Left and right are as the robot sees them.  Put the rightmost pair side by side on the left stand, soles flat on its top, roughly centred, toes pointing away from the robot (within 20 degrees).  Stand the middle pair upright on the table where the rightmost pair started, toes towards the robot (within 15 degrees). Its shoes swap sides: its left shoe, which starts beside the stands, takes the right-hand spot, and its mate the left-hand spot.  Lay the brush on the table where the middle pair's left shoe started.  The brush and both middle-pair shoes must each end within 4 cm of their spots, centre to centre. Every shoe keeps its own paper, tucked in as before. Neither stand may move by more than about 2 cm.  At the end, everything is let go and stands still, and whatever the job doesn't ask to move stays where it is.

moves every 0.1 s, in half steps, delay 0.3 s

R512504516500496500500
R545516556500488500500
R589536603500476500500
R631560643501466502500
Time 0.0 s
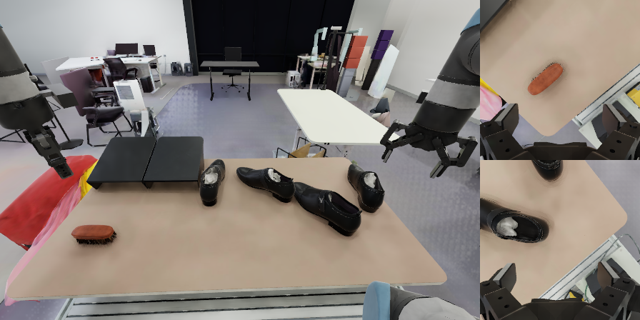C535 R602572340500600499576499435085 L399570335500600502575501434085

R651574657501462502500
R639574637501466502500
R603556596501474502500
R564538558500484500500
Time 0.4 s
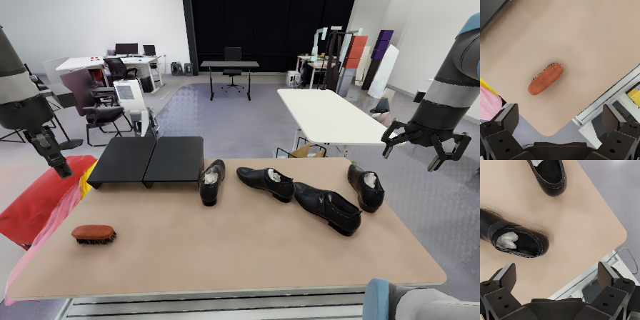C535 R611575350500600499581499441085 L399570335500600502575501434085

R535522530500492500500
R516512514
R507506505
R504504503
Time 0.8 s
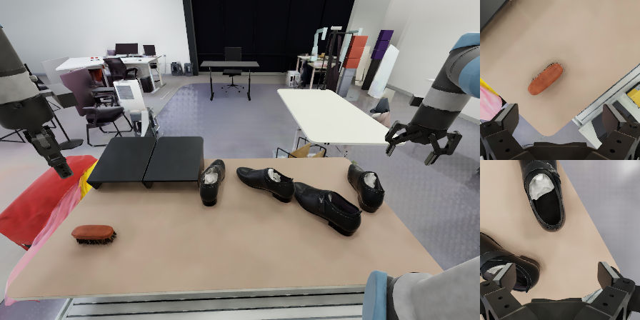C535 R624582363500600500587500451085 L399570335500600502575501434085

hold
hold
hold
hold
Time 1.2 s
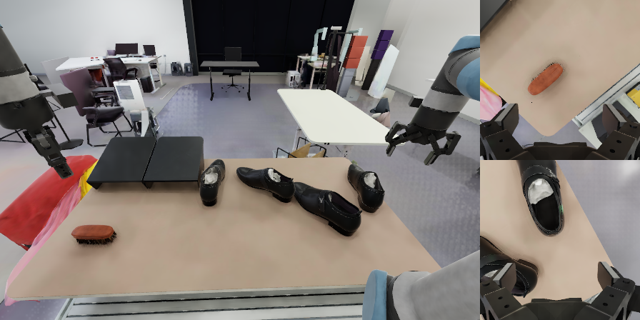C535 R626583365500600500588500452085 L399570335500600502575501434085

L504500503
L510496511500496500500
L522490522500492500500
L539482539500488500500
L561476555500482500500
L581470574500478500500
L603468587500472500500
L626466601499468498500
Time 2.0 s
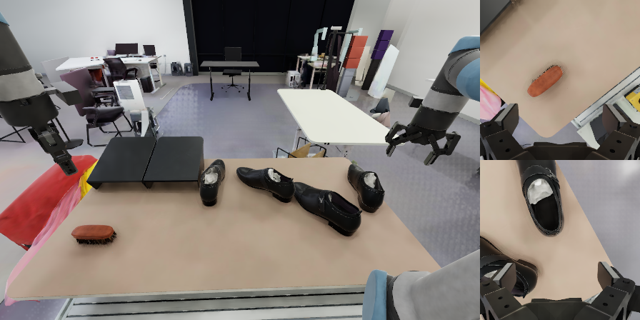C535 R626583365500600500588500452085 L402569338500600502577501436085

L648468610499464498500
L672470618499460498500
L694476621499456498500
L717484623499454498500
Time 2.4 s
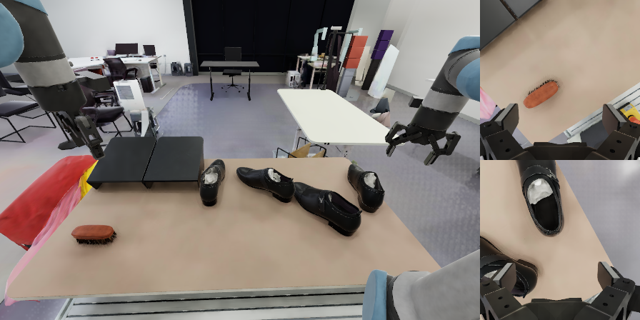C535 R626583365500600500588500452085 L413565347500600501583501445085

L739496618499450498500
L690500587500462500500
L705510581500460500500
L724522574500458500500
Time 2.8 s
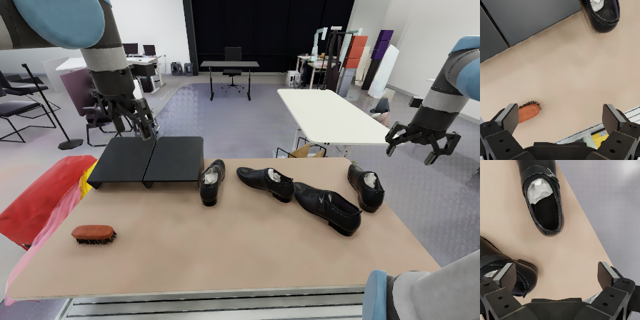C535 R626583365500600500588500452085 L435562362500600501592500461085

L756534572500452500500
L707530554500462500500
L727542544499458498500
L744556533499456498500
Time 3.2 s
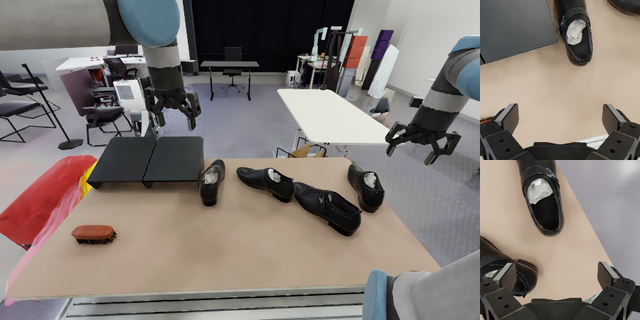C535 R626583365500600500588500452085 L460562373500600501597500477085

L696548522499466498500
L721562514500462500500
L739574500498458501500
L692562496498466501500
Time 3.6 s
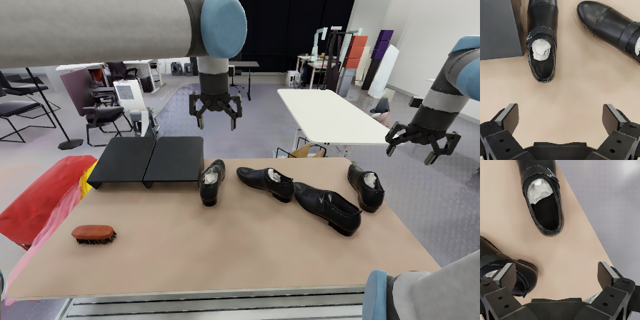C535 R626583365500600500588500452085 L487567379500600501600500495085

L713576484498462501500
L726590471498460501500
L747608454500456500500
L698590458500466500500
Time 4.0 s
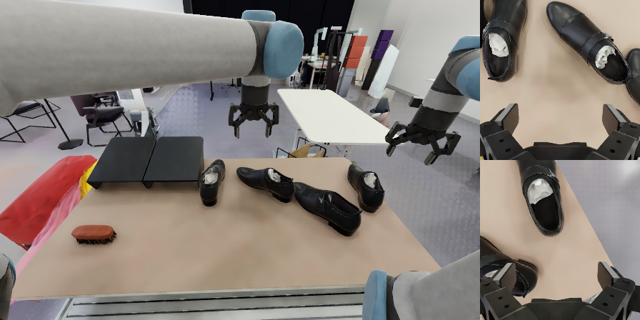C535 R626583365500600500588500452085 L513574381500600501599500511085

L701598446500464500500
L696604437500464500500
L702614425500462500500
L701620414498462501500
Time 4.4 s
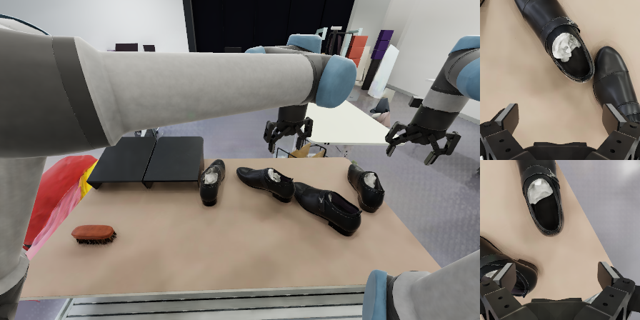C535 R626583365500600500588500452085 L539585377500600500596500527085

L689620409498464501500
L669614408498466501500
L646604412500470500500
L622592422500474500500
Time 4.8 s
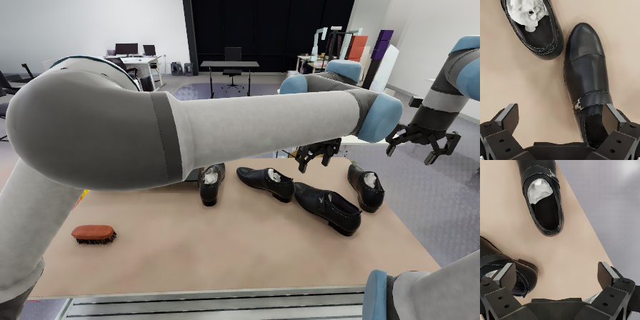C535 R626583365500600500588500452085 L563597369500600500591500542085

L595574435500480500500
L567556451500486500500
L542538468500492500500
L523524480
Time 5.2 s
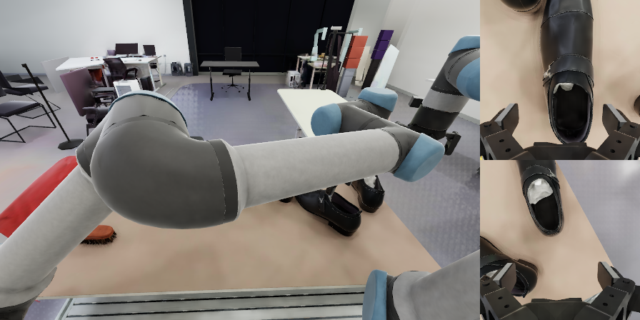C535 R626583365500600500588500452085 L581610359500600500585500553085

L514514488
L507508492
L504506496
L503506496
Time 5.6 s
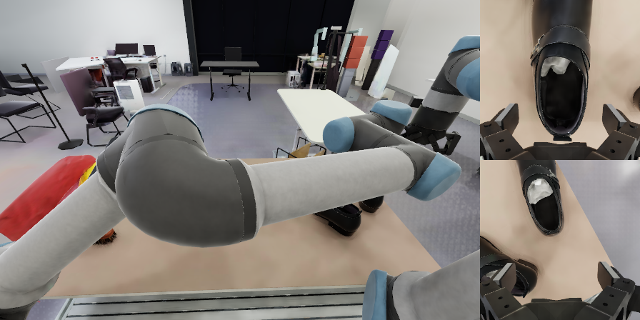C535 R626583365500600500588500452085 L587614355500600500582500557085

L503504496
L502504499
hold
hold
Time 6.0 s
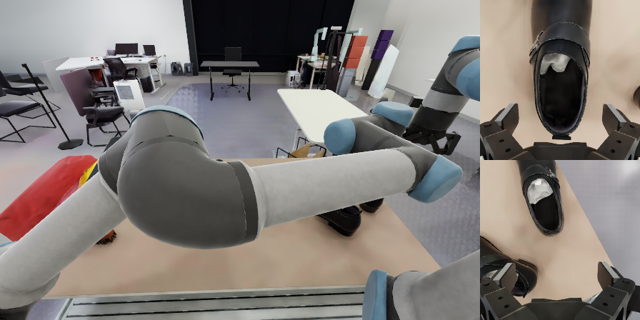C535 R626583365500600500588500452085 L588615354500600500582500557085

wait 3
L500510500
L500522500
L500534500
L497544499
L497548499
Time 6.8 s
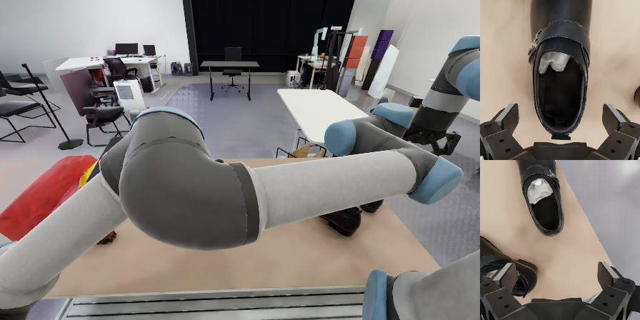C535 R626583365500600500588500452085 L588616354500600500582500557085

L497552499
L497552499
L497554499
L497554499
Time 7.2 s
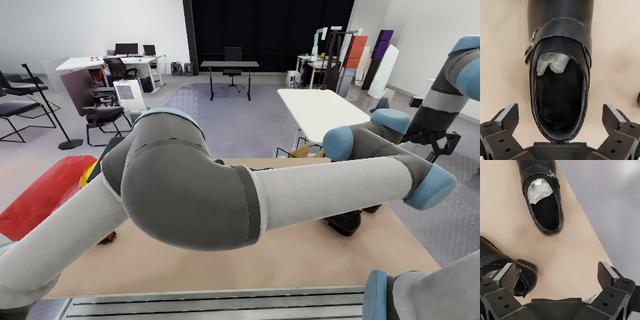C535 R626583365500600500588500452085 L588620354500600500582500557085

L497554499
L497548499
L497544499
L497530499498500501460
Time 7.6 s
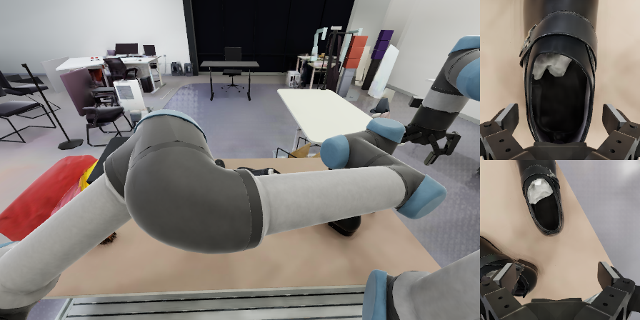C535 R626583365500600500588500452085 L588626354500600500582500557085

L497516499498500501460
L497504499498500501460
L497496499
L498490501500500500460
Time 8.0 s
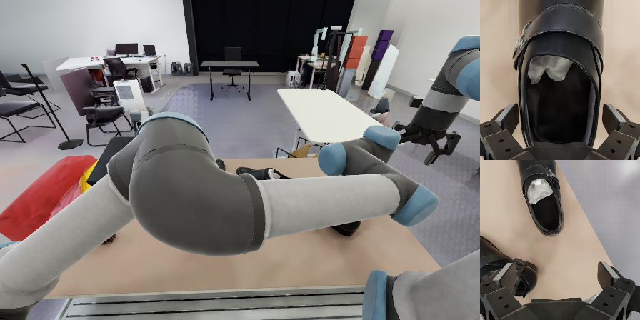C535 R626583365500600500588500452085 L588630354500600500582500557085

L496486502500500500460
L498478501500500500460
L499472503500500500460
L489430510507514496490
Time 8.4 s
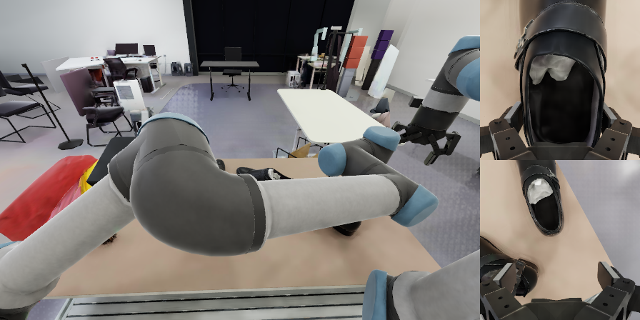C535 R626583365500600500588500452085 L588631354500600500582500557072

L480392519513526491490
L459364534516532488490
L443350546516534488490
L424348558513526489490
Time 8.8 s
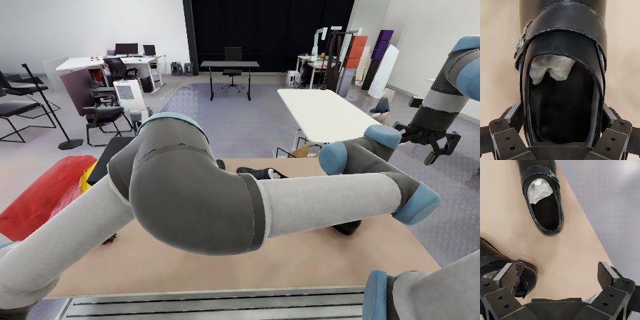C535 R626583365500600500588500452085 L588628354500600500583500556072

L434382551508516494490
L425386557504508496490
L417390561
L405384569
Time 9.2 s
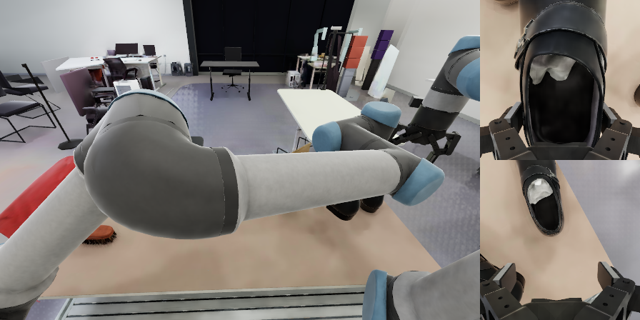C535 R626583365500600500588500452085 L582613358504600506589494544072

L415400562
L429418551
L451444536
L469462522
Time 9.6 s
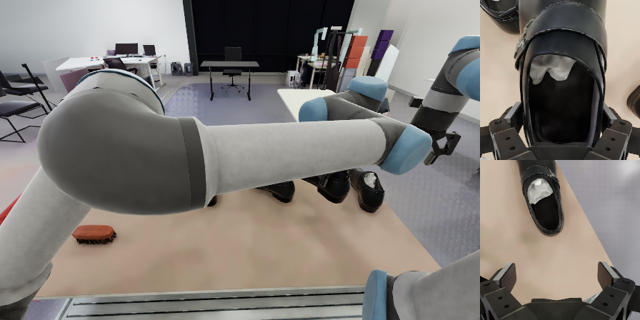C535 R626583365500600500588500452085 L573601365506600507590492542072

L479476512
L488482508
L491484504
L493486504
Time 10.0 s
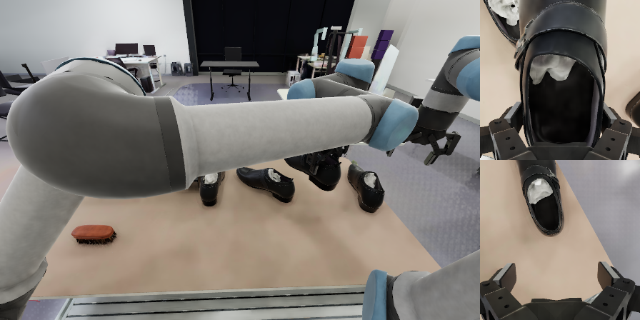C535 R626583365500600500588500452085 L567594370506600507590492542072

L493488504
L495492503
L496496502
hold
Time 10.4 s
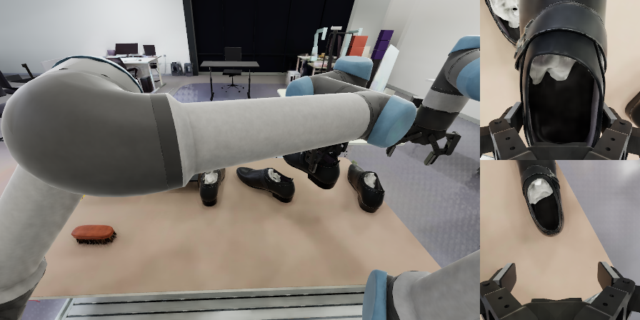C535 R626583365500600500588500452085 L566593370506600507590492542072

hold
hold
hold
hold
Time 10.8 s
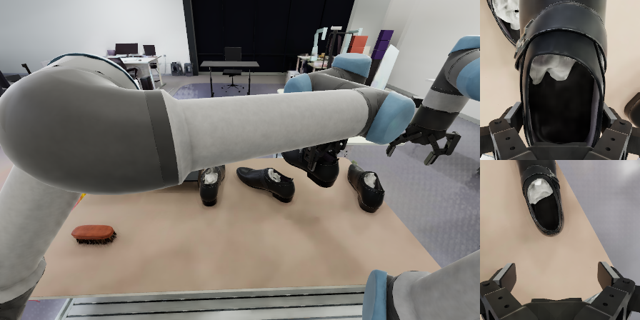C535 R626583365500600500588500452085 L566592370506600507590491542072

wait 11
L493500508
L467498532502502499490
L427496569502504499490
L372494612504506500490
L312490653504508500490
L335488631504506500490
L288488649506508499490
L239488662506510499490
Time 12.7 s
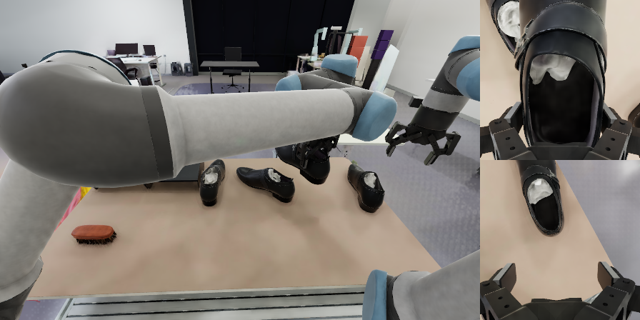C535 R626583365500600500588500452085 L559593377506600507591491541072

L279488631506508499490
L223490639508510498490
L288490598506506499490
L227492606509508500490
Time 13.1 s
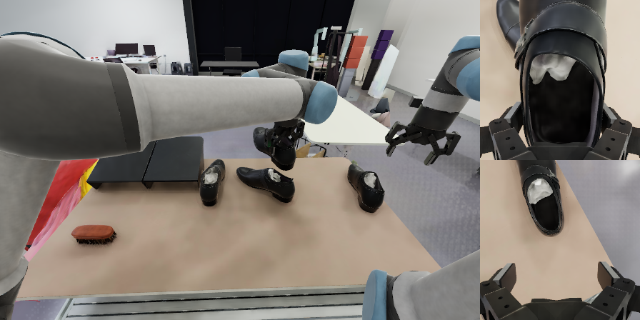C535 R626583365500600500588500452085 L535593395506599509592491537072

L288492576506506499490
L218494579507508501490
L280494555507506501490
L212498553508510503490
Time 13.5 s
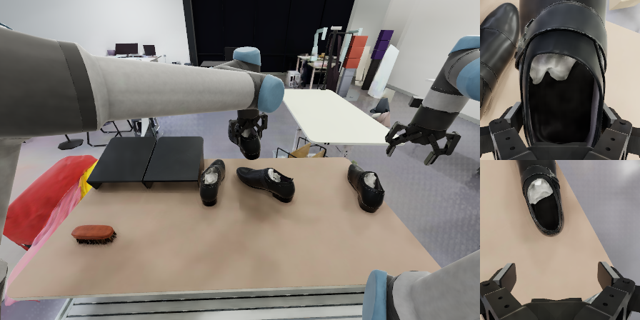C535 R626583365500600500588500452085 L506592410507599512594490534072

L274496536507508501490
L209500525508510503490
L275500513506506504490
L217504497509508505490
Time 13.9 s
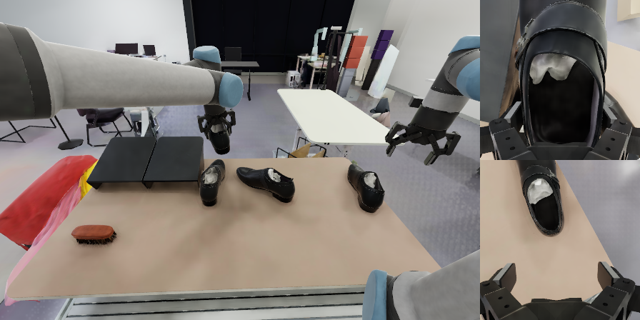C535 R626583365500600500588500452085 L476593418506599514595490530072

L282502492506506504490
L232506472509508505490
L295502474506506504490
L252506453507508505490
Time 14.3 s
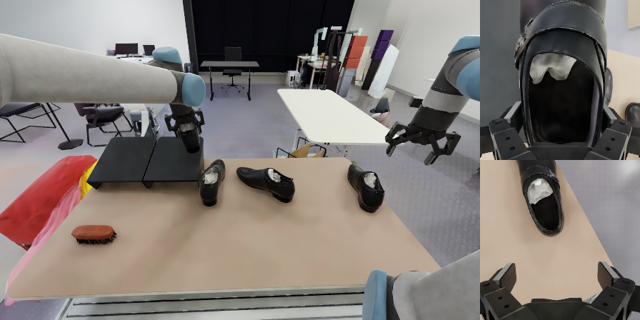C535 R626583365500600500588500452085 L446594420505599516596490527072

L228510429508508507490
L278508438508508507490
L268510418508508507490
L279512409508508507490
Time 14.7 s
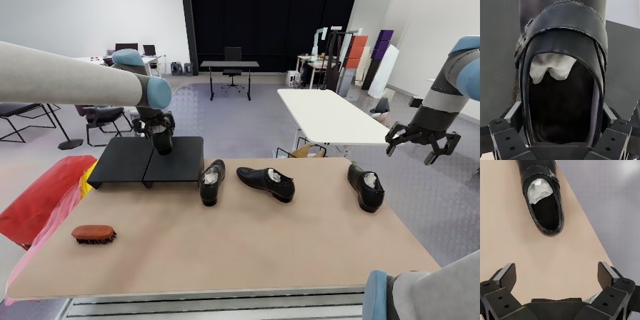C535 R626583365500600500588500452085 L418595417504598519597492523072

L288512401506508508490
L315512406506506508490
L360508424505504506490
L409504447504502504490
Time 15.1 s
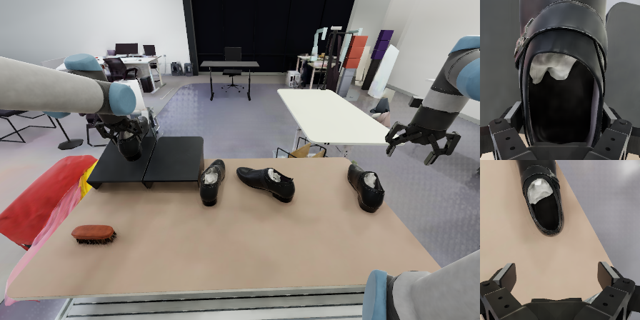C535 R626583365500600500588500452085 L390597409502598521598494520072

L446500467
L471496481
L484496490
L490494494
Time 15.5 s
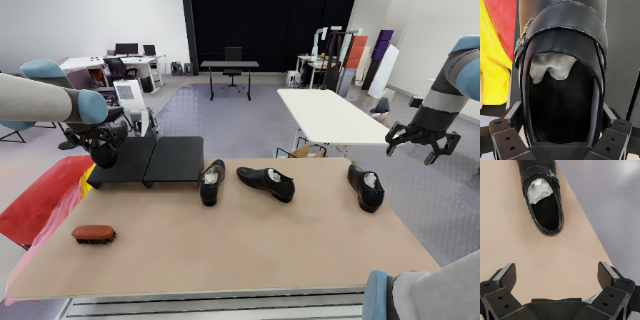C535 R626583365500600500588500452085 L372599399500597523598496517072

L496494496
L496496497
hold
hold
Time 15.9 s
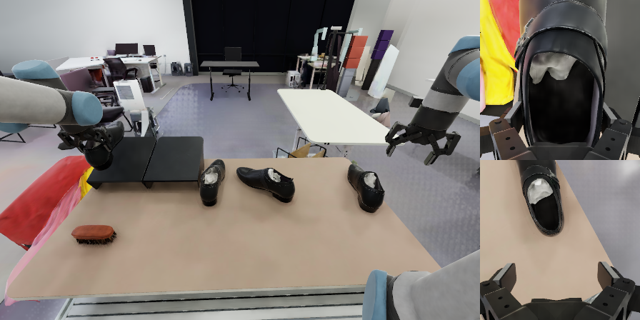C535 R626583365500600500588500452085 L370599398499597524598497517072

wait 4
L503512501
L503524501
L503536501
L503546501
L503552501
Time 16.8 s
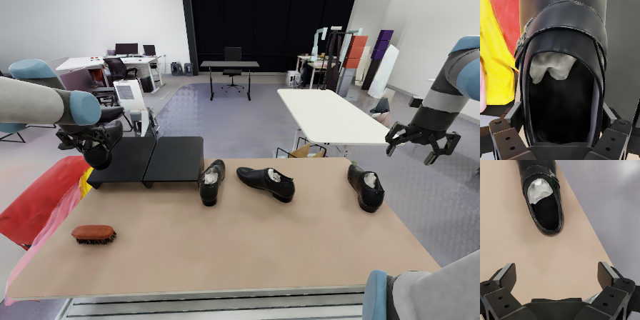C535 R626583365500600500588500452085 L369598397499597524598497517072

L502554499
L502556499
L502548499
L502538499
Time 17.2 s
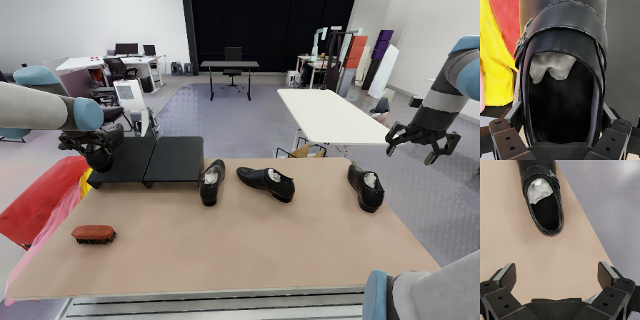C535 R626583365500600500588500452085 L369603398499597524598497518072

L502530499
L502522499498500501514
L502516499498500501513
L502512499498500501513
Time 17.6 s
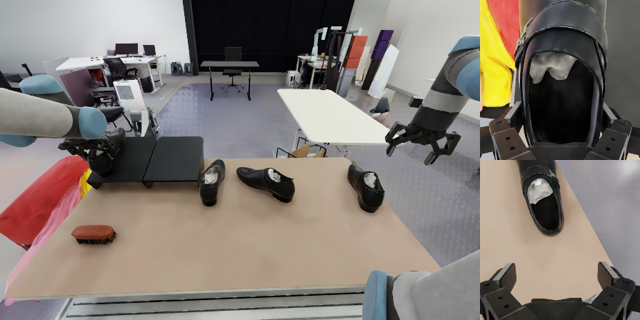C535 R626583365500600500588500452085 L369608398499597525598497518072

L502510499497502499513
L504488494497502499513
L504468489
L504428480
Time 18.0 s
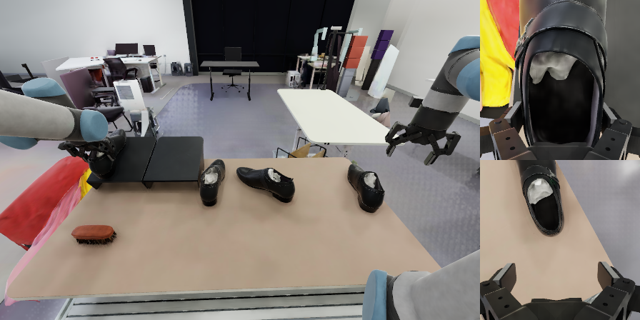C535 R626583365500600500588500452085 L369609398499597524598497518077

L503392474
L501368466499514503500
L499352458498530505500
L494350443496544506481
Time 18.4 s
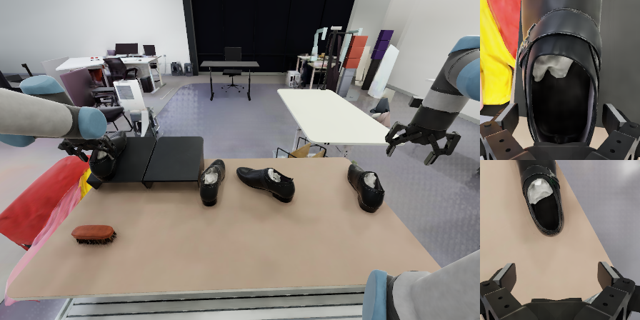C535 R626583365500600500588500452085 L369606396499597523598497517085

L490350429495552509481
L484356414494556510481
L481362402494558510490
L479368394492560511488
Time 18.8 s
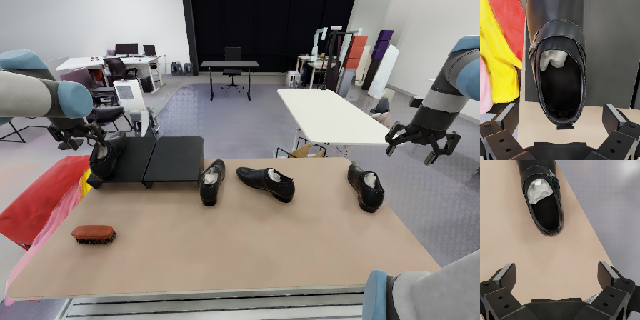C535 R626583365500600500588500452085 L369591392500598522600499507085

L477374386492560511500
L477378382492562511500
L476382378492560511500
L478404397495550507500
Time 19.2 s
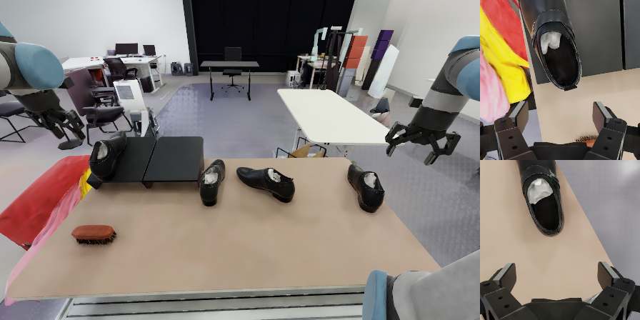C535 R626583365500600500588500452085 L367575381500598519599503483066

L482426418496540506500
L489452445497526504500
L493470468498514501500
L496482482500508500500
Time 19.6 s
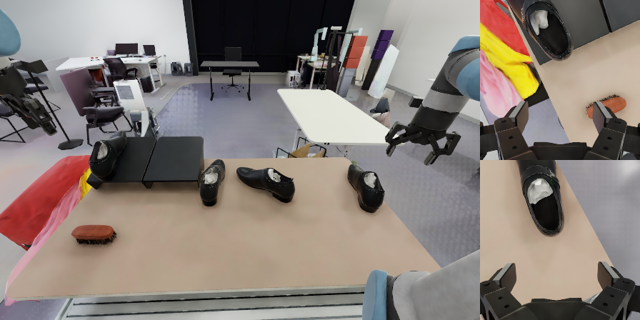C535 R626583365500600500588500452085 L365561368500599515591506460066

L497488490
L497492495
L498492496
L498494496
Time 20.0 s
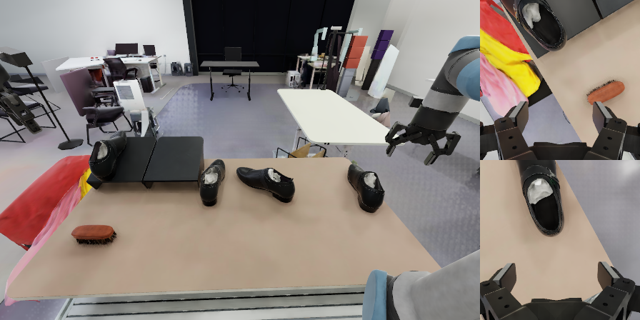C535 R626583365500600500588500452085 L364558363501599514587506452066

L499496498
hold
hold
hold
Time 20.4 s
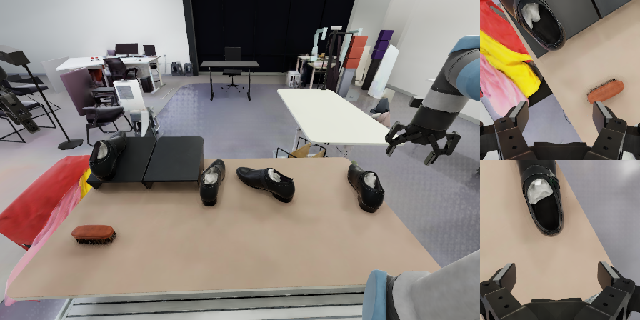C535 R626583365500600500588500452085 L364557362501599515587506451066

hold
R501502502
R504510509504498498500
R509522518508498498500
R512536530513496496500
R516552541520496495500
R519564551523494493500
R522574558530492492500
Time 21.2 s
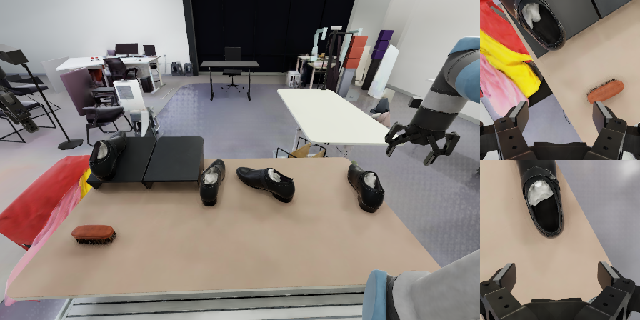C535 R626584366500600501588500453085 L364556362501599515587506451066

R522580563533492490500
R522584563537490489500
R520584559538490486500
R515582553539488485500
